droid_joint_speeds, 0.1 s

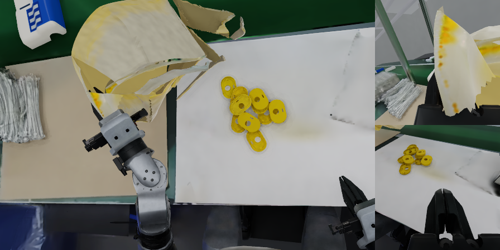R joints 48 -37 10 -41 18 -4 5, 156 -130 80, 84 39 -38, 42 -91 0, 0. L joints -4 18 8 -49 6 45 29, 289 291 240, 79 58 19, 61 -74 -30, 5. Camera 152 -11 711, 16 27 -95, 5 -96 -26

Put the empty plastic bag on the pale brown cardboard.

[0.00, 0.00, 0.00, 0.00, 0.00, 0.00, 0.00, 1.00, 0.03, -0.07, 0.38, -0.04, -0.29, 0.13, -0.24, 1.00]
